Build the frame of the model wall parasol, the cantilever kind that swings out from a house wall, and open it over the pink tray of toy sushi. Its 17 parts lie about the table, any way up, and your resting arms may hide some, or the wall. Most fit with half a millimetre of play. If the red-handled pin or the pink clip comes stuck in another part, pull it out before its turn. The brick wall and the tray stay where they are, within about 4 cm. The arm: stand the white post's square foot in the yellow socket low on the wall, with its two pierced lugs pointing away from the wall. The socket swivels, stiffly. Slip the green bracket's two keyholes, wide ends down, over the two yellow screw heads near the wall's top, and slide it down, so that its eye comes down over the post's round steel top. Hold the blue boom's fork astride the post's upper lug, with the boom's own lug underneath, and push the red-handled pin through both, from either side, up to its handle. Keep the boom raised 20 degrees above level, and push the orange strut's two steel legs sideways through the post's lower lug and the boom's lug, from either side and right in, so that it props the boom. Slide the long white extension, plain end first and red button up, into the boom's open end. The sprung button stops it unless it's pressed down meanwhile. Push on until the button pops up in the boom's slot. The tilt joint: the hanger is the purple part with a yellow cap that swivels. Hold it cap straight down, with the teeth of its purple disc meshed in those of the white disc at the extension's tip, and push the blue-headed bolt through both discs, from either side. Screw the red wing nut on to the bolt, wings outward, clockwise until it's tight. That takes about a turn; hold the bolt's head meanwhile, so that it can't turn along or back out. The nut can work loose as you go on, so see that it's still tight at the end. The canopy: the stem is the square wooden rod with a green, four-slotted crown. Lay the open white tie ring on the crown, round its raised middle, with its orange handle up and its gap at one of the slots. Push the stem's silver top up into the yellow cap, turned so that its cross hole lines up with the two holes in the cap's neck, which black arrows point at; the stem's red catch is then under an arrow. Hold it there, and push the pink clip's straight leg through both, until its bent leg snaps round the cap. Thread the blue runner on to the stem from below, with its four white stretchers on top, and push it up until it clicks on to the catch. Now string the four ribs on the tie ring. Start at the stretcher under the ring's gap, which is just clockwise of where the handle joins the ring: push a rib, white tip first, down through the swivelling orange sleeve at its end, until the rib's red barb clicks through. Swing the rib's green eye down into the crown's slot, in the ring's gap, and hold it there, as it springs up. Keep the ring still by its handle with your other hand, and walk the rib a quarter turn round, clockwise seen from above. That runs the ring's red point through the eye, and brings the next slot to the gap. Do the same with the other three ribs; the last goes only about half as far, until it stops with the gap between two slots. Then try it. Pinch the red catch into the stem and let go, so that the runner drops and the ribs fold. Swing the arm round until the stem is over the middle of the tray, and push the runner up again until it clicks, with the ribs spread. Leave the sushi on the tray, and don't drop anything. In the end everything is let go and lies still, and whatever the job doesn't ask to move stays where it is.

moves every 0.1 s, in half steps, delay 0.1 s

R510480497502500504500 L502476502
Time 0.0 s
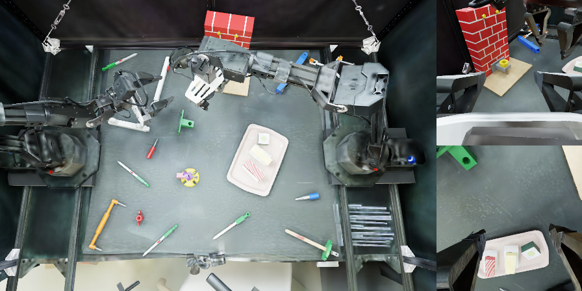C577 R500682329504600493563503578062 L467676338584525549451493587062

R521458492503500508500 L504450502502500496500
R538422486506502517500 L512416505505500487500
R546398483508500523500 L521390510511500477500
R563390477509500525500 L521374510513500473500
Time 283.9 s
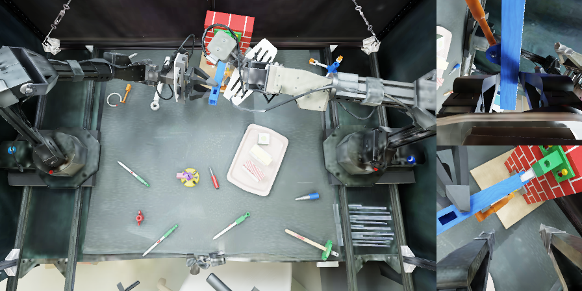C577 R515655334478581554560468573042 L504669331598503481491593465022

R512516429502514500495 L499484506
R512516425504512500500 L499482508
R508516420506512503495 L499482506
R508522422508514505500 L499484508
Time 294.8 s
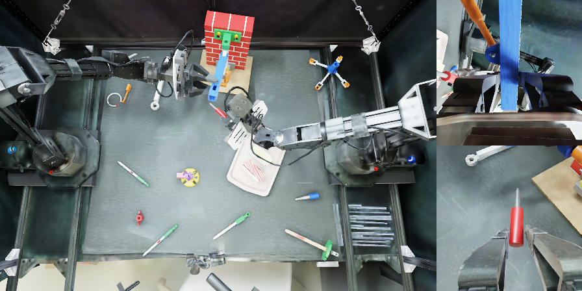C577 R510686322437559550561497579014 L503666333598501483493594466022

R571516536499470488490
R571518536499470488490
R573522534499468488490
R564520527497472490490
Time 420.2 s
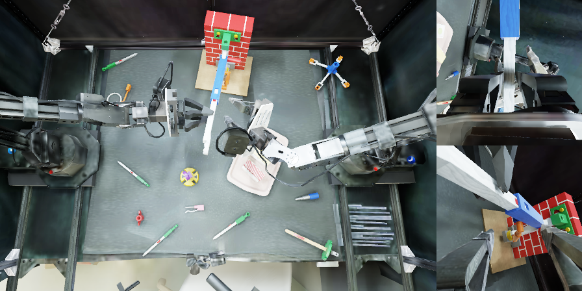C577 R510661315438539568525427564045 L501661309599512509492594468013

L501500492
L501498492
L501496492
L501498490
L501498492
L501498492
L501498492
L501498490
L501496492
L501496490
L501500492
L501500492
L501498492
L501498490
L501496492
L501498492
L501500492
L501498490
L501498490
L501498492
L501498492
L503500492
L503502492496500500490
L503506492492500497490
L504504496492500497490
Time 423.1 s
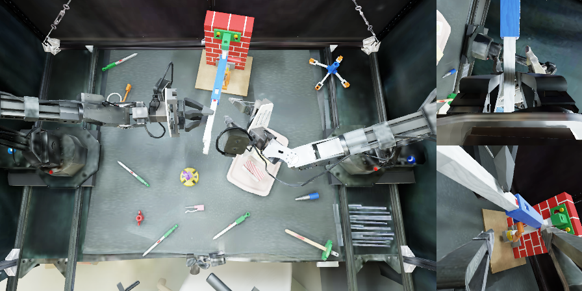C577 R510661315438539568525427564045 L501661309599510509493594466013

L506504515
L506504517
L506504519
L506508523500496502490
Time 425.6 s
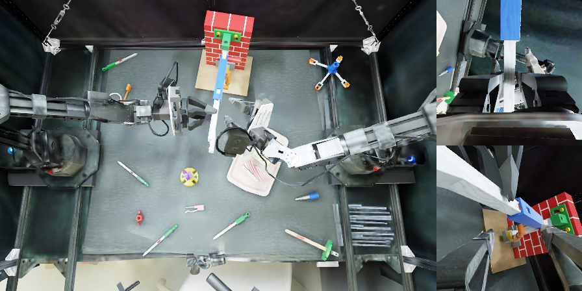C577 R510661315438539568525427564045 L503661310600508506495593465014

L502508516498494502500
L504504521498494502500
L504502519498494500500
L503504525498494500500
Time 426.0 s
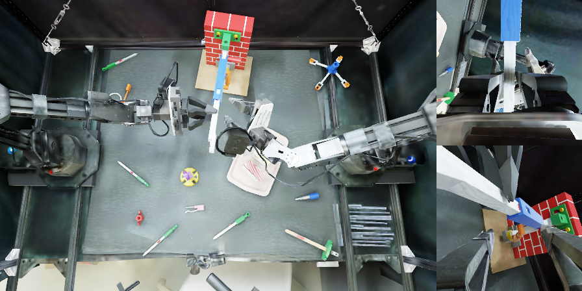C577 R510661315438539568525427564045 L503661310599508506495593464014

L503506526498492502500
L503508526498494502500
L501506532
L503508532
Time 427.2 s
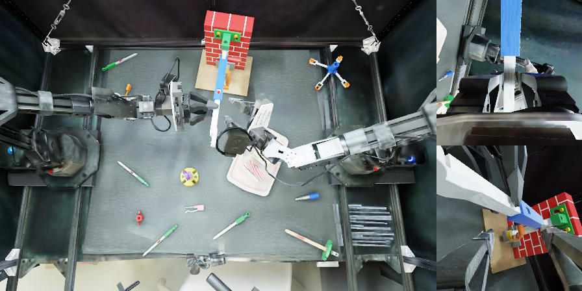C577 R510661315438539568525427564045 L504662314599508507495593465014

L500508534498494500500
L501506528
L501506528498494500500
L499508528498494502500
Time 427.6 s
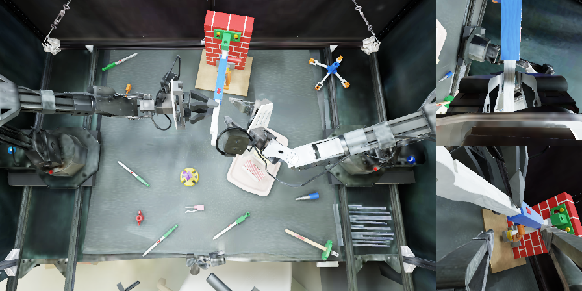C577 R510661315438539568525427564045 L504663315600507506496593465014

L499506528498494502500
L499506528498494502500
L501506530498492502500
L501506528500492502500
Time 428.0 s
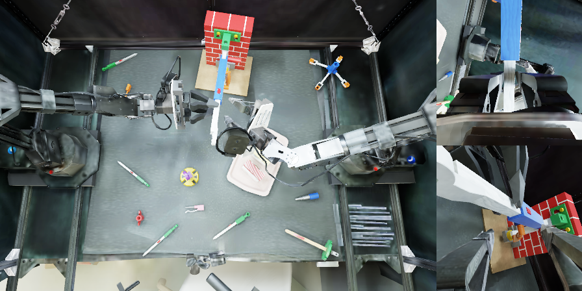C577 R510661315438539568525427564045 L504663315600507506496593464014

L499506528498492502500
L499506530498492502500
L499506528498492502500
L499506528498492502500
L499506528498492502500
L499508528498494502500
L499506528498494502500
L499506528498492502500
L499506528498492502500
L499506530498492502500
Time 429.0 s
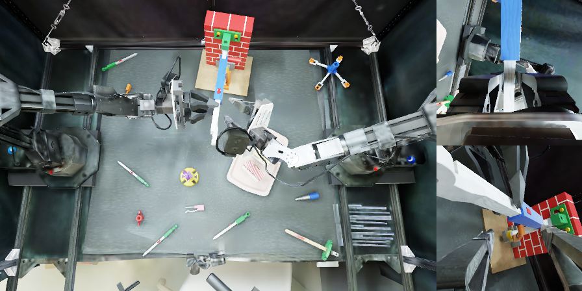C577 R510661315438539568525427564045 L504663315600507506496593464014

L499508528498492502500
L499508528498492502500
L500506522500494502490
L501504514500496502490
L499504510500498500490
L499504508
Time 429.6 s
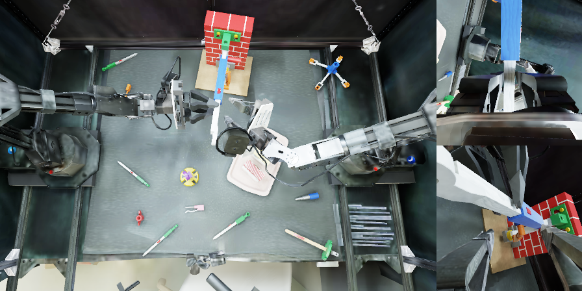C577 R510661315438539568525427564045 L504662315600507506496593464013

L499502508
L499504508
L499504508
L499504508
L499504510
L499506508
L499504508
L499504508
L499504508
L499504508
L499504508
L499506508
L499504510
L499504508
L499504508
L499504508
L499504508
L499504508
L499504508
L499504508
L499504508
L499504506
L499504508
L499504508
L499504508
R509508477494496499500 L499504508
R517514454488494501500 L497506508
R529522433482490500500 L499504508
R536528425478490500500 L499504508
R535524435480492500500 L499504508
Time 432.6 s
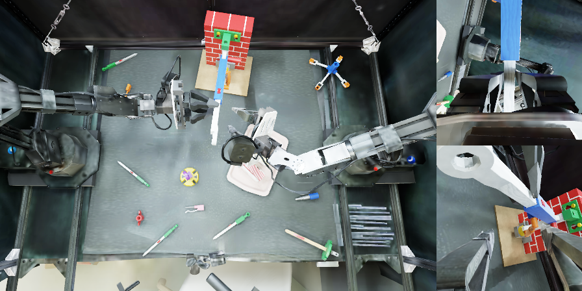C577 R513664306435545562522433571045 L504662315600507506496593464013

R539526436480492498500 L499506508
R545528438480492496500 L499502508
R547530435478490496500 L499506508
R551532437479490494500 L499504508
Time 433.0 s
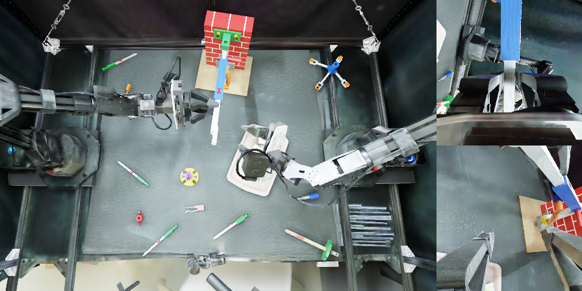C577 R520668295433552553518442579045 L504662315600507506496593464013

R553536435479490494500 L499504508
R555534437479492494500 L499504508
R557534440479492492500 L499504508
R560536442479490490500 L499506508
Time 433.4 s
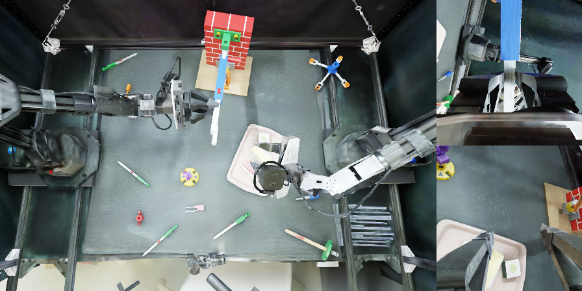C577 R529673284433561542512452587045 L504662315600507506496593464013

R562538446481490490500 L499502508
R564536448481492490500 L499506508
R568538451481492488500 L499506508
R567538453481490486500 L499506508
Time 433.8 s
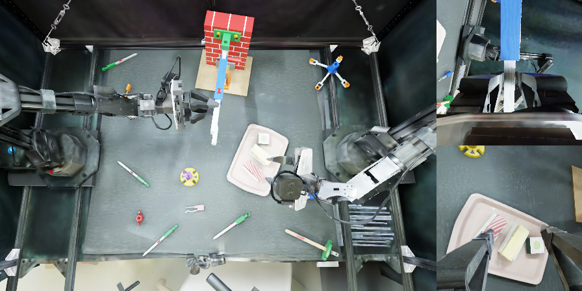C577 R540678275434569531505463593045 L504662315600507506496593464013

R569540459483490486500 L499504508
R571540461483492486500 L499504506
R570540463484492484500 L499504508
R574542466486490482500 L499504508
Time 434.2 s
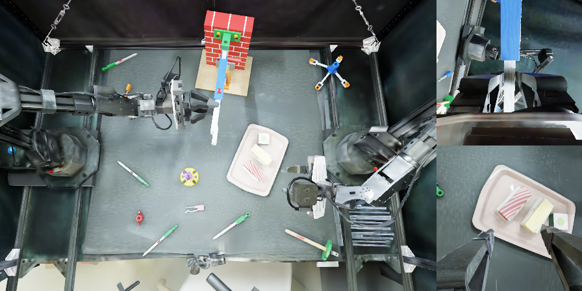C577 R551684268438576520498473596045 L504662315600506506496593465013

R576544470486490482500 L499504506
R575544472486490482500 L499504506
R577544476486492482500 L499504506
R579546480488492481500 L497502508
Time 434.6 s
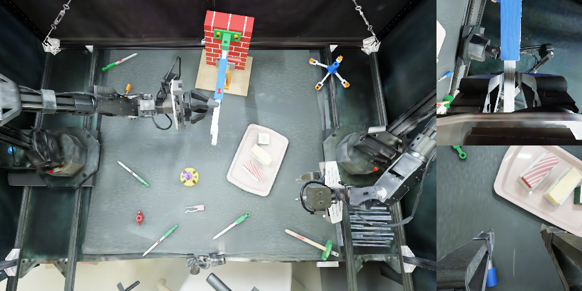C577 R564690263445583509491483598045 L504662315600506506496593465013

R576548482490490481500 L499504508
R572550488490492481500 L499504506
R563548493492494483500 L499502506
R555544498496494485500 L497506506
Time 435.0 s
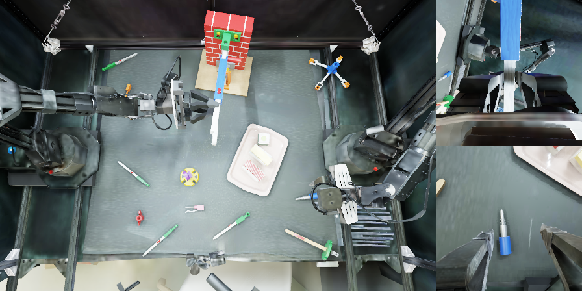C577 R576697260453588501486492599045 L504662315600506506496593465013

R544538499497494488500 L499504508
R528526499499496492500 L499504506
R516528504501498494500 L499506506
R508530505 L499504506
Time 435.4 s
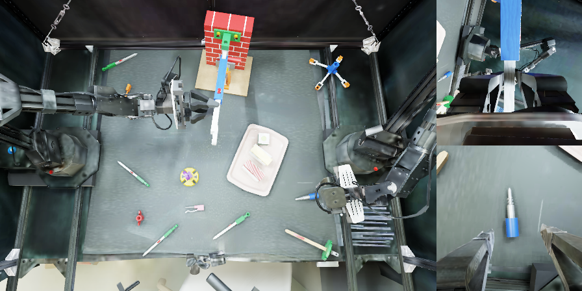C577 R581700260457590497484496599045 L504662315600506506496593465013

R506532505 L499504508
R506530505 L499504506
R505528507504498496500 L499504508
R505528509504498496500 L497502506
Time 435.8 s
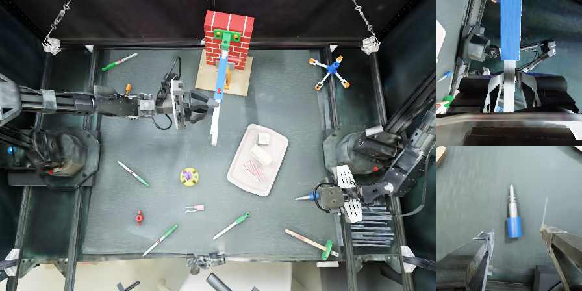C577 R581704260458591496484497599045 L504662315600506506496593465013

R503528506504498496500 L497502506
R503524508 L499504506
R503518508 L499504506
R503514508 L497502506
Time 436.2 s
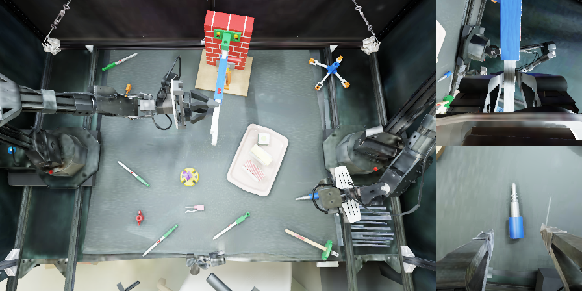C577 R581706259458591496483497598045 L504662315600506506496593465013

R503512510 L497502506
R503512508 L499500508
R503512508 L499504506
R503510508 L499504506
R505512509 L497502506
R503510508 L497502506
R503510508 L499504506
R503510508 L499504506
R503510508 L499500506
R503510508 L497502506
R503510508 L499504506
R503510508 L499504506
R503510508 L499504506
R503510508 L497502506
R503510508 L498502504
R503510508 L500504504
R503510508 L499504506
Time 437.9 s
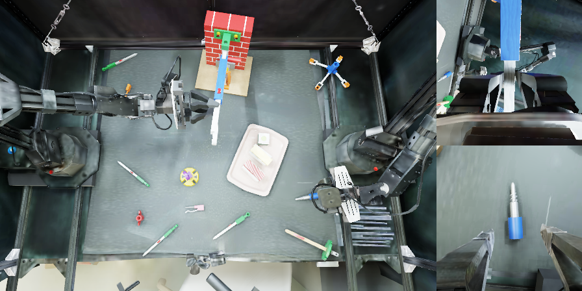C577 R581707260458591496483496598045 L505662315600506506496593465013

R503508506 L497502506
R503508506 L499504506
R503508506 L499504506
R503506506 L498502504
R504506504 L498502504
R504508504 L497502506
R504512504 L498502504
R506518503504496498500 L497502506
R506520503 L498502504
R506522503 L497502506
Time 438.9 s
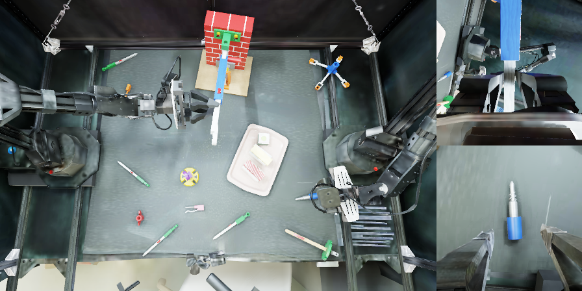C577 R581708260459591497483496598045 L505662315600506506496593465013

R506524505 L498502504
R508524505504496498500 L497502506
R508522505504496498500 L497502506
R508522505504496498500 L498502504
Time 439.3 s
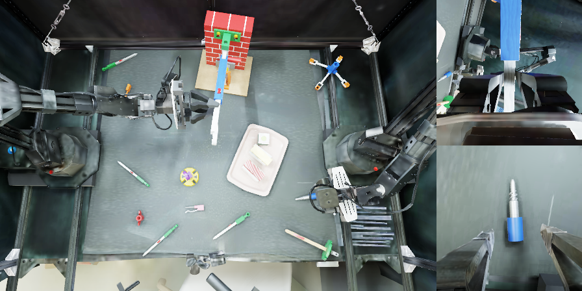C577 R582711260459591497482495598045 L505662315600506506496593465013

R507524507 L497502506
R503524506 L499504506
R501522508 L498502504
R499522506 L497502506
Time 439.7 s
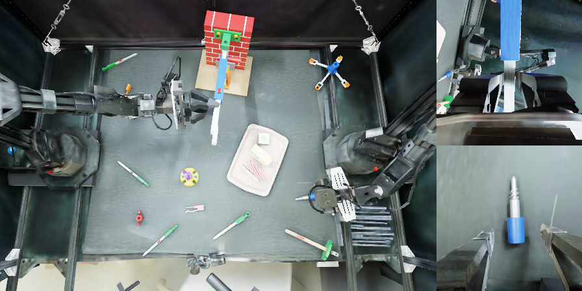C577 R582714260459591497480495598045 L505662315600506506496593465013

R501518510 L499504506
R501518508 L499502506
R501520508 L497502506
R501522508 L498502504
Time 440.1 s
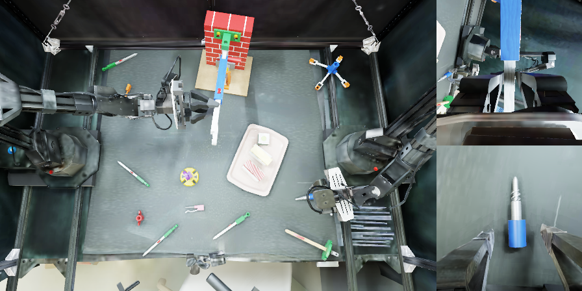C577 R581716260459591497480495598045 L505662315600506506496593465013

R503518508 L499502506
R503510508 L498502504
R503508510 L497502506
R503506510504502498460 L500504504
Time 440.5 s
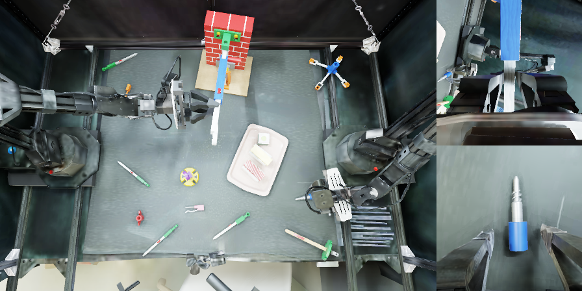C577 R581718260459591497480495598045 L505662315600506506496593465013

R505508511504502498460 L500502504
R505506509502502498468 L497502506
R505506509502502498483 L497504506
R503504506502500498483 L497504506
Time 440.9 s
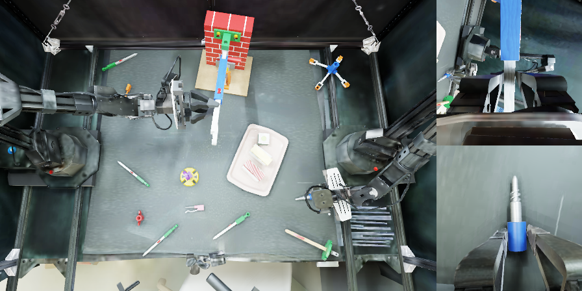C577 R581718260459591497481494598018 L505662315600506506496593465013

R503506508502500498483 L498502504
R503506506 L498502504
R503504506 L497502506
R505506509 L500504504
R503506508 L500502504
R503504506 L497504506
R505506509 L499500506
R503504508 L499500506
R503504508 L500504504
R503504506 L498502504
R505506509 L497502506
R503506506 L499502506
R505506509 L497504506
R503504508 L499504506
R503506506 L497502506
R505506509 L497502506
R505506509 L497502506
R505504507 L498502504
R503506508 L499500506
R505506509 L498502504
R505506509 L500504504
R503504508 L497502506
R503504506 L498502504
R503506506 L498502504
R503506508 L499500506
R503504506 L499504506
R502490504 L498502504
R498474500500500500490 L498502504
R494446497 L497502506
R494424495500502502490 L497504506
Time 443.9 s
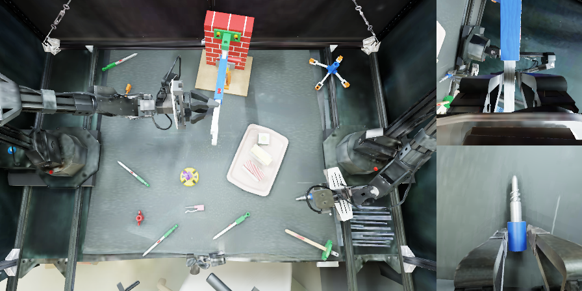C577 R581714260459591497479494598018 L505662315600506506496593465013

R471412491500508502490 L497502506
R449408489502512502490 L500504504
R423406490502516502490 L498502504
R414410495502516502490 L497504506
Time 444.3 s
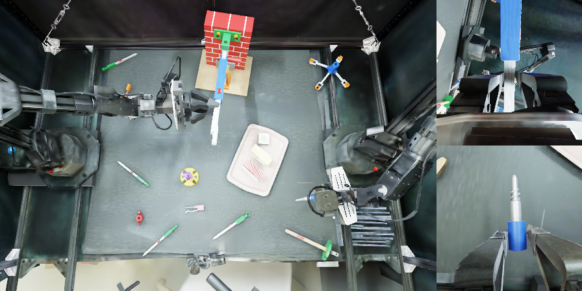C577 R573698259457590500484492598018 L505662315600506506496593465013

R405412504502518504490 L498502504
R404416512504516504490 L497504506
R403418522504514504490 L498502504
R404420530504514504490 L499502506
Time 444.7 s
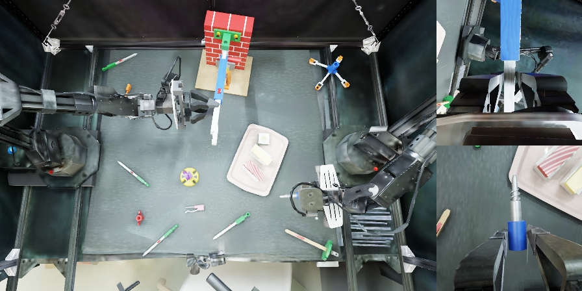C577 R557684261456589507493489599018 L505662315600506506496593465013

R405420542504514504490 L497504506
R408420549503512506490 L497502506
R411422557503512506490 L500504504
R415424561504512504490 L498502504
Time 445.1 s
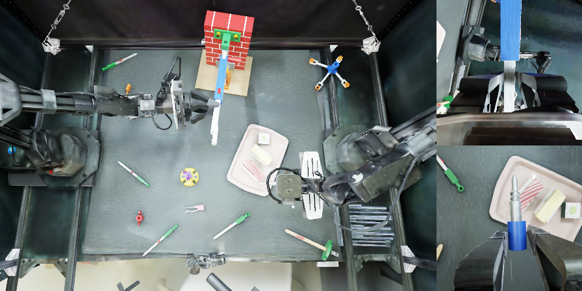C577 R542671269454588513501486599018 L505662315600506506496593465013

R420424570506512505490 L498502504
R423424576506512505490 L500504504
R437438564504510504490 L497502506
R453454549502506504490 L500504504
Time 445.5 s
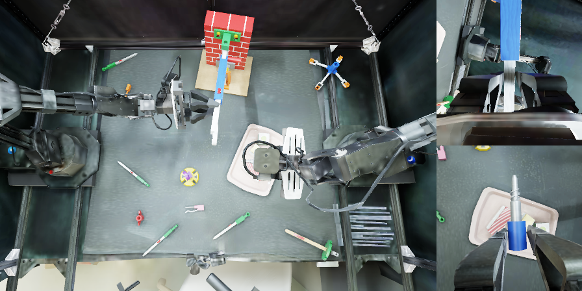C577 R529660282454587520509482598018 L505662315600506506496593465013

R465466530502502504490 L500504504
R471470523 L499500506
R478478514500502504490 L498502504
R479484510 L497502506
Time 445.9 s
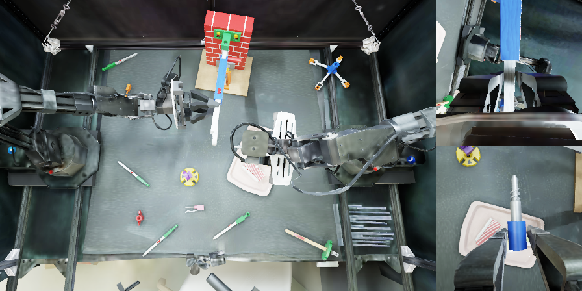C577 R525656287454586521511481598018 L505662315600506506496593465013

R477488506 L497504506
R475490503 L498502504
R477490504 L497502506
R476488501 L499504506
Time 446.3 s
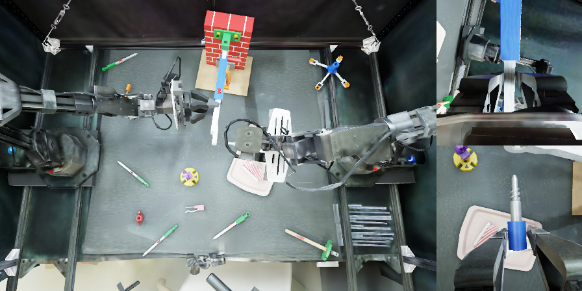C577 R522656288454586522511481598018 L505662315600506506496593465013

R476488501 L500500504
R478488502 L498502504
R484490500 L498502504
R488488499 L498502504
